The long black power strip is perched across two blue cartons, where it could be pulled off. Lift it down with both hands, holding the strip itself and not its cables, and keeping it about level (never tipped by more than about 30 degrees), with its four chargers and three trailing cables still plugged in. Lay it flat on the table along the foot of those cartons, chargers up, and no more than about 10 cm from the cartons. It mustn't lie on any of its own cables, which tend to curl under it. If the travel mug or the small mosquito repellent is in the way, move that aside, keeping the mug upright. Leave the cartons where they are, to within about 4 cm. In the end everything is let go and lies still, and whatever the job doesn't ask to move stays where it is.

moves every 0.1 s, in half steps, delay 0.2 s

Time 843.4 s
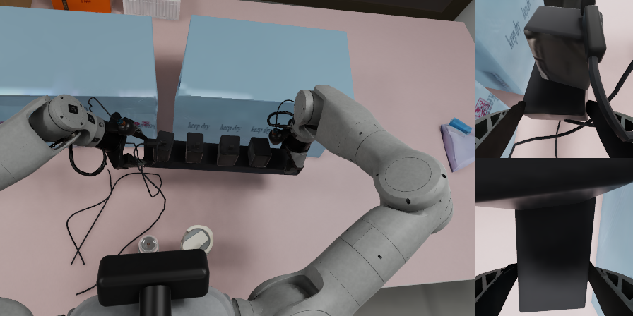C561 R579725368499600499496501600070e596619303 L485725368567572518518507402072e400668289

R527532510 L534532506
R527532512 L534532508
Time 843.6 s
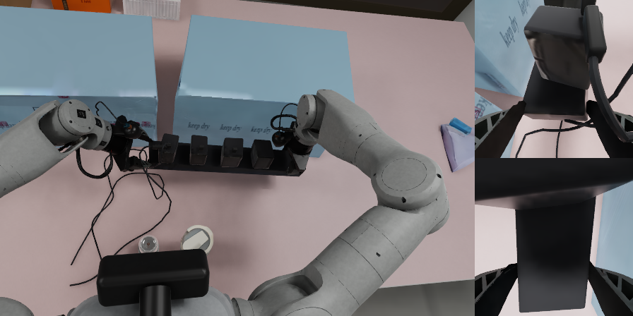C561 R583730368499600499496501600070e596621303 L489729368567572517518507402072e402670290

R533542516 L539540510
R541552512 L548552507e543540511
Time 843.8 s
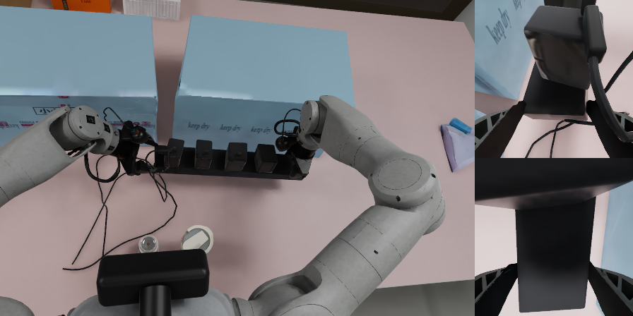C561 R586734368499600499496501600070e596624304 L492734368567572517518507402072e404672292

R527532512 L534532508e532530506
R527532514e502534506 L534532508
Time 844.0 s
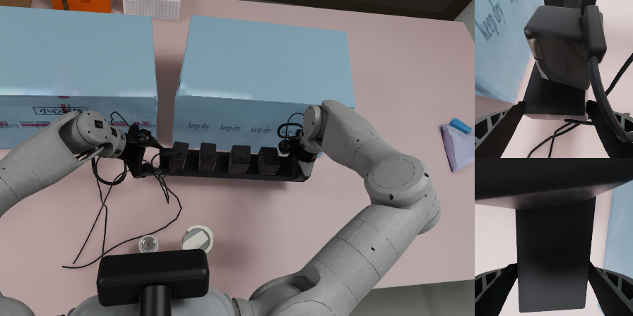C561 R590739369499600499496501600070e596627305 L496739368567572517518507402072e407675293

R529536518e502538508 L535534512
R529538512 L536538508
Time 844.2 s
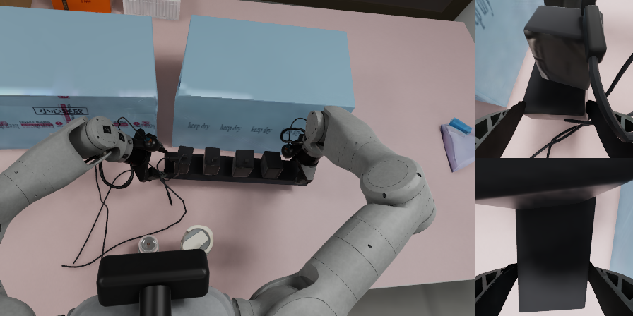C561 R594744369499600499496501600070e596631306 L500744368567572517518507402072e412679293

R523530513 L530530508
R511514515 L518514509
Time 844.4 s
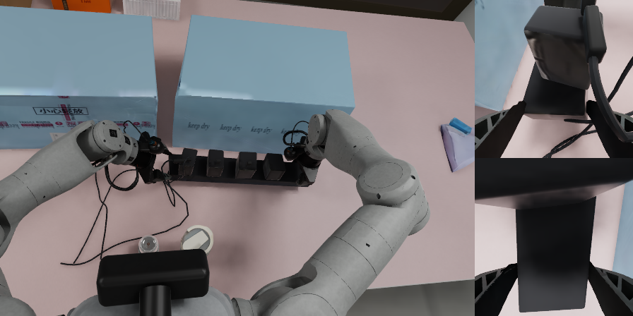C561 R598749369499600498496502600070e596634307 L503749368567572517518507402072e415680294

R503512514 L508512508
R497514516 L503514510
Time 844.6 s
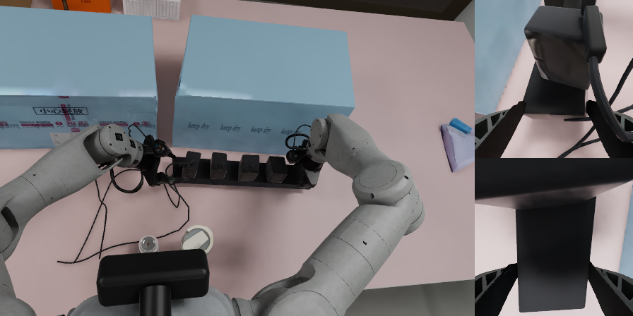C561 R599751369499600498496502600070e596636307 L505751368567572517518507402072e416681295

R497514514 L504516508
R497510514 L504512508
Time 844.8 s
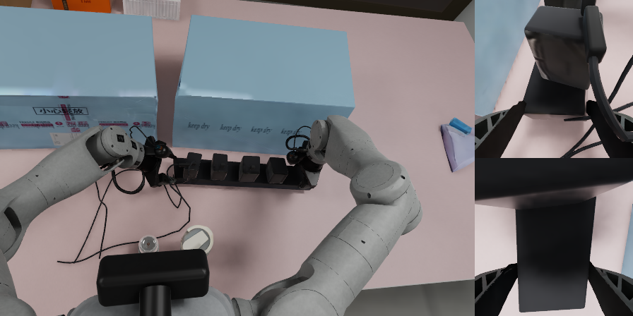C561 R600754369499600498496501600070e596638308 L506753368567572517518507402072e418682295

R497506516 L503508510
R497506516 L501506510
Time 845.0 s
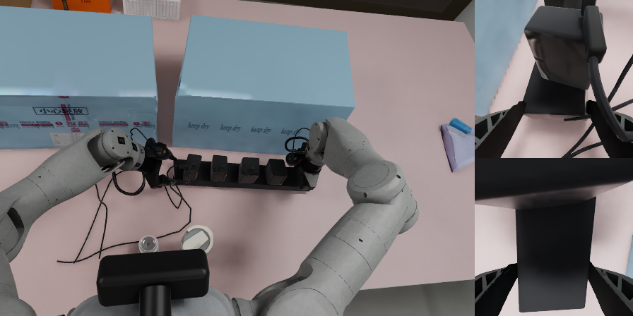C561 R600755369500600498496502600070e595639309 L506755368567572517518507402072e419683295

R497502514 L502502508
R495502514 L502502508
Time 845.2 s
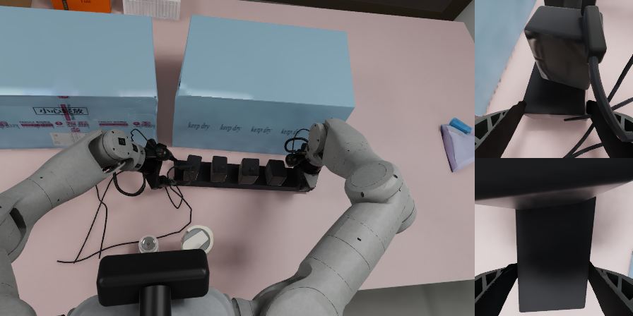C561 R600756369500600498496502600070e595640309 L506756368567572517518507402072e419683295

R495504514 L501504510
R495502514 L500504508
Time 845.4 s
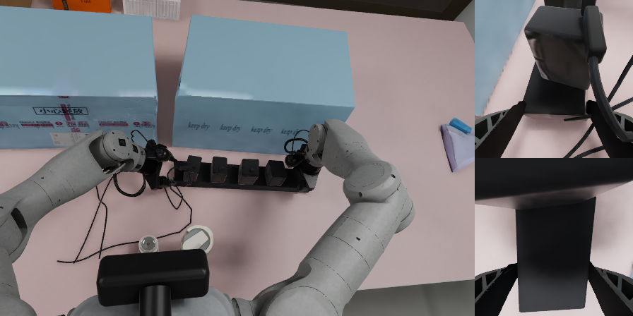C561 R600758369500600498496502600070e594640309 L506757368567572517518507402072e420684295

R493498514 L500504506
R491496514 L498502506
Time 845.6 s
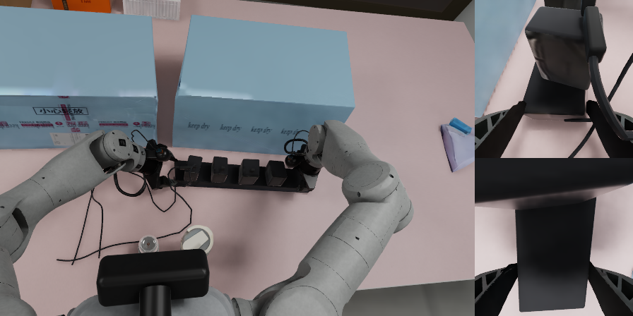C561 R601758369500600499496501600070e594641309 L506757369568571517517507402072e420684295

R491494514 L498502506
R491494512 L498502506
